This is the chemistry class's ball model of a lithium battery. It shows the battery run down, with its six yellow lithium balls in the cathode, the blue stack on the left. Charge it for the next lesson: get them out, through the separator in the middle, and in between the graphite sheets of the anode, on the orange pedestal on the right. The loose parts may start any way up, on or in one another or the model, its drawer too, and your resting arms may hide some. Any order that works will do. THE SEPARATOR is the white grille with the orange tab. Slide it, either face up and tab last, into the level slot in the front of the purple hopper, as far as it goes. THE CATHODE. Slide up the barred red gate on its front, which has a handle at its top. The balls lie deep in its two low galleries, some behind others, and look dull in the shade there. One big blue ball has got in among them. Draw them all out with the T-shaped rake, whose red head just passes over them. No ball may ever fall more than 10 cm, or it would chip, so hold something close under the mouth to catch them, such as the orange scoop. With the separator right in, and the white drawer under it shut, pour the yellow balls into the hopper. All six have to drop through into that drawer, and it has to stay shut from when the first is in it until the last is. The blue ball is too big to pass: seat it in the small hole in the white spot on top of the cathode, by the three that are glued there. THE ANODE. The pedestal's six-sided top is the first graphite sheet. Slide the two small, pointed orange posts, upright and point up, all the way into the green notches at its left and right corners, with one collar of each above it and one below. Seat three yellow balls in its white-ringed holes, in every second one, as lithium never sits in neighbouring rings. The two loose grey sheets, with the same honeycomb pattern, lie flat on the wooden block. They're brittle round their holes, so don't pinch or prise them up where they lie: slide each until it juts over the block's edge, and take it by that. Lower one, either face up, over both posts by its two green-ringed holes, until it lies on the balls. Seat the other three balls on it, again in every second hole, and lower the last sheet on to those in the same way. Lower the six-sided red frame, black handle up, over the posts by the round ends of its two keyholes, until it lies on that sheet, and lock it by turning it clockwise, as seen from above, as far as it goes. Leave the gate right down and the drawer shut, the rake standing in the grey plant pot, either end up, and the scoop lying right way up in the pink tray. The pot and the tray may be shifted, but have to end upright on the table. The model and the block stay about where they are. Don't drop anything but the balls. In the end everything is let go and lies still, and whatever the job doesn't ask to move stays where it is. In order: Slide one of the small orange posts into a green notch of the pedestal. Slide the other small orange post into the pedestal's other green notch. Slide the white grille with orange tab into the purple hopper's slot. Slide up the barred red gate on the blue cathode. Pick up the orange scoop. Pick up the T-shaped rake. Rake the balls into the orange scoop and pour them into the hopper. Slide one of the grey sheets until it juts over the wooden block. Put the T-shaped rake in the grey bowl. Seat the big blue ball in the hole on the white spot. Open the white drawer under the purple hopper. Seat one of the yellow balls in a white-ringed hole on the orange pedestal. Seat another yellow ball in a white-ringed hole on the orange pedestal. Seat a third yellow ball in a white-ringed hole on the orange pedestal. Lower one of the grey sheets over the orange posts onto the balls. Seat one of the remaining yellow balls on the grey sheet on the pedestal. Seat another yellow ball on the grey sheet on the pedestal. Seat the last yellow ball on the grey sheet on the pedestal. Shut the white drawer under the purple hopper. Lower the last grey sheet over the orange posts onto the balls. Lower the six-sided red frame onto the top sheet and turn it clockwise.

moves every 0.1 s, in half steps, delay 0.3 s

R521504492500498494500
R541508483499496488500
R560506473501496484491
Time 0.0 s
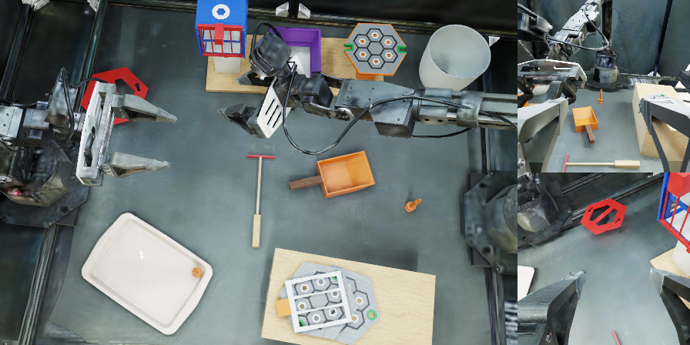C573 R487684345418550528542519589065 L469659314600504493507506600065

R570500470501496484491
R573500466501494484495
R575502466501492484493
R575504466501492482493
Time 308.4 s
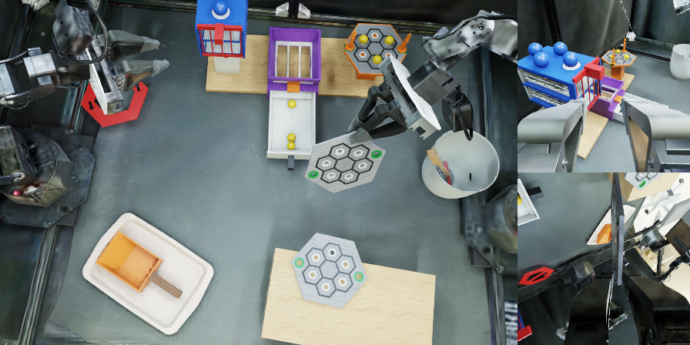C573 R536663318436568464506459409004 L463661351587527541458499591029

R509504537543510506497
R509506539545508508497
R509506541545508508497
R509510541545506506497
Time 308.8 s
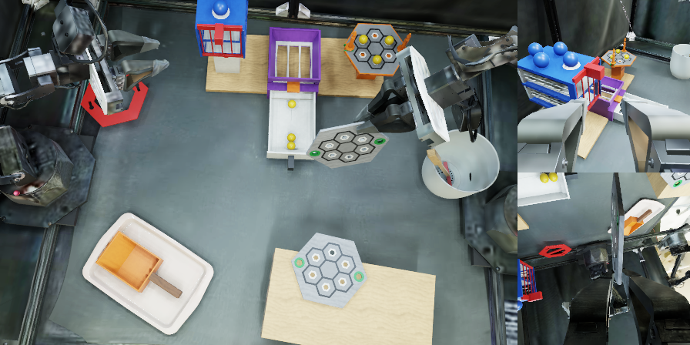C573 R539661322430570486503484401004 L463661351587527541458499591029

R509510541545506506497
R510508543547506506497
R510510543548506504497
R510512545548504504497
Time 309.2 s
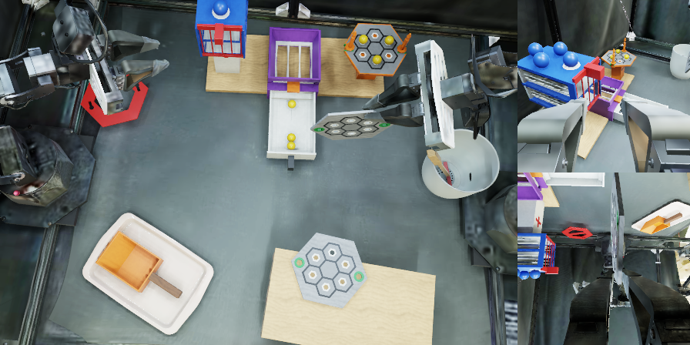C573 R542660327425566507499510401004 L463661351587527541458499591029

R512514545547504504497
R512514547547504504497
R510516545548502502497
R510516545550502500497
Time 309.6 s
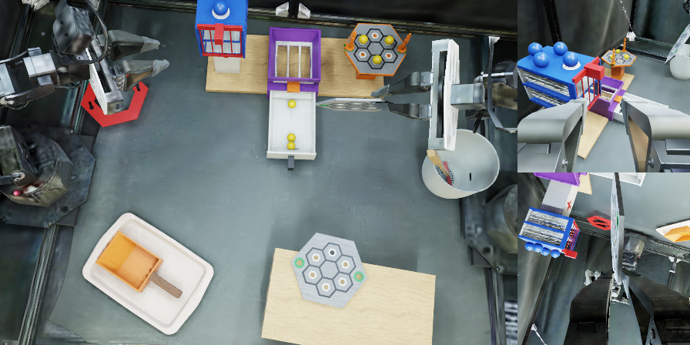C573 R545660333423557527494536407004 L463661351587527541458499591029

R512518545550500498497
R514518545548500498497
R514516547548500498497
R516518551550502496497
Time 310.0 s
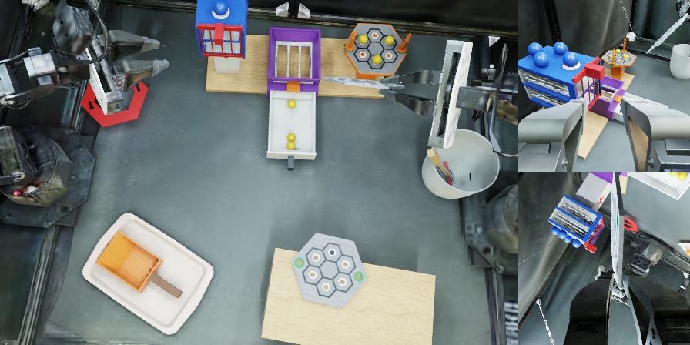C573 R548661338421546541492557419004 L463661351587527541458499591029

R516518553550500496497
R518518553550500494497
R518520553549498492497
R521522554549496490497
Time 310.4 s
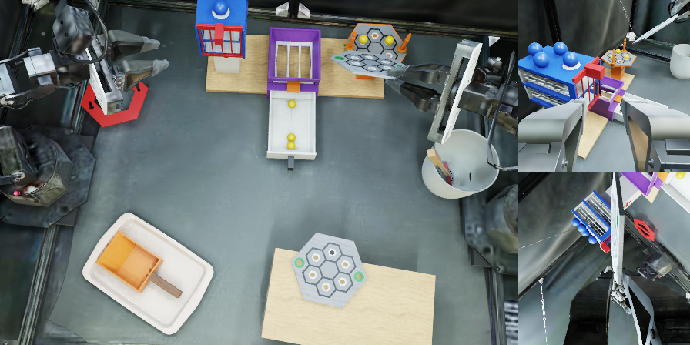C573 R551662345421532552490578438004 L463661351587527541458499591029

R521522554549496488497
R516524547539496489497
R513524537529494490497
R511522533525494490497
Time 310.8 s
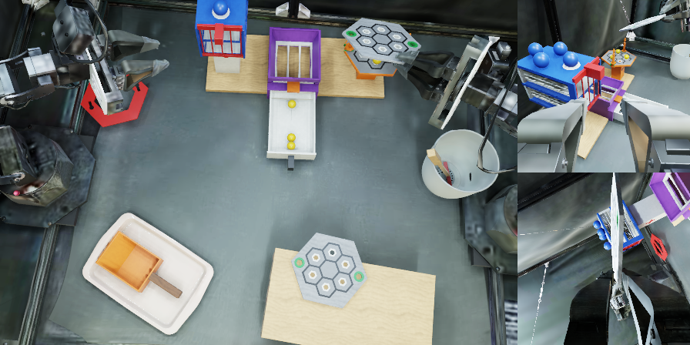C573 R556663353422517560491592463004 L463661351587527541458499591029

R513522535523494490497
R513524537521492492497
R515524537521490492497
R515524537520488494497
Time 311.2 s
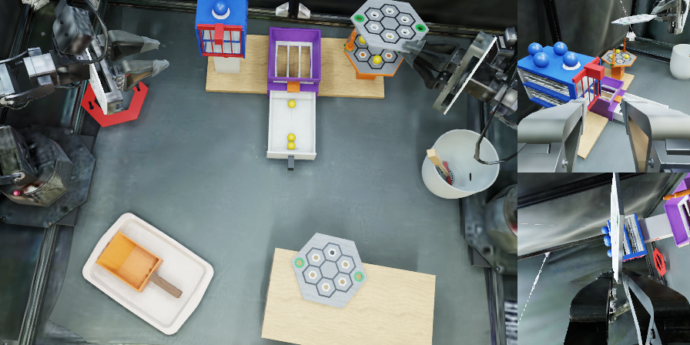C573 R560665359421508561495598481004 L463661351587527541458499591029

R517522539520488494497
R511530531516490495497
R506534528512492497497
R502538522510492499497
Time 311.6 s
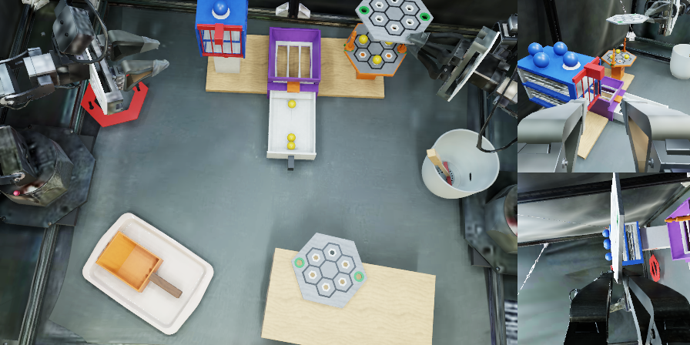C573 R563668365418502557499600494004 L463661351587527541458499591029

R506542522508494499497
R506546520506496500497
R501548514
R499546508
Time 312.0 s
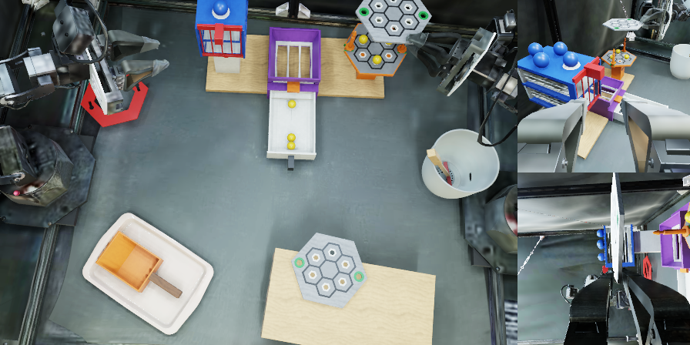C573 R564673367416500554500600499004 L463661351587527541458499591029

R500542506
R502528504
R502526504
R502528502
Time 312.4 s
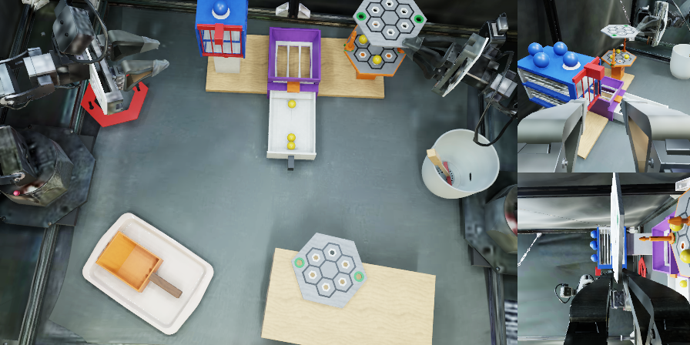C573 R565679369415499553500600502004 L463661351587527541458499591029

R502530502
R502530504
R502530502
R502530502
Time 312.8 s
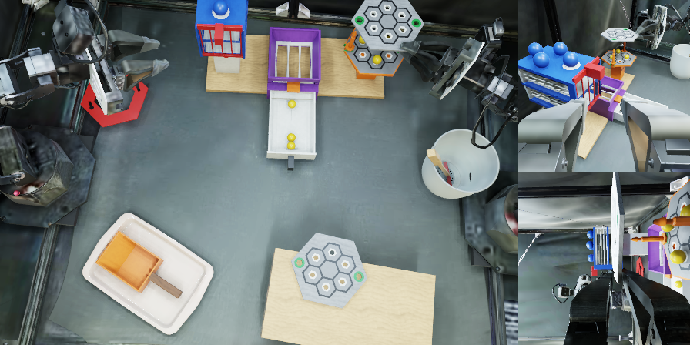C573 R565682369415499553500600502004 L463661351587527541458499591029

R502522502
R502516500
R502512502
R502512500
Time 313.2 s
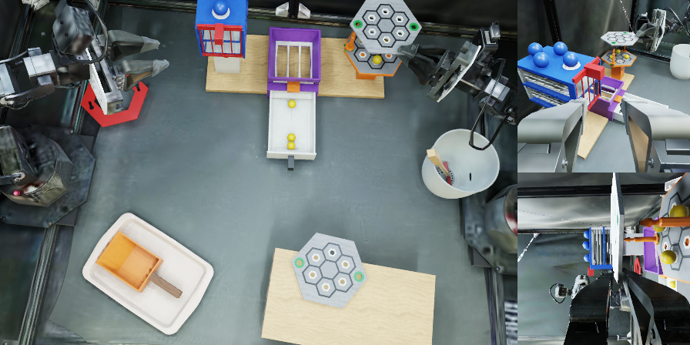C573 R564685369415499553500600501004 L463661351587527541458499591029

R502512500
R502512500
R502510502
R500506500
hold
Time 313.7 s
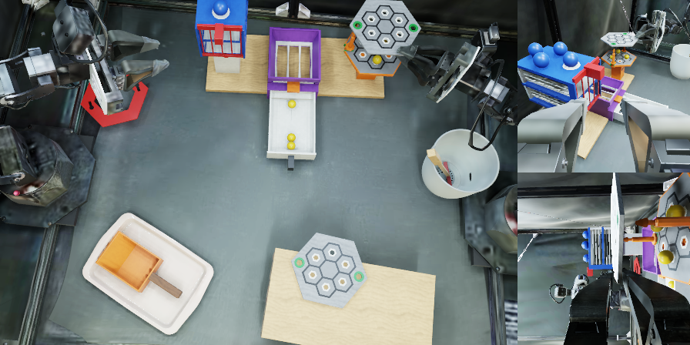C573 R565686369415499553500600501004 L463661351587527541458499591029

hold
hold
hold
R498502498498500498497
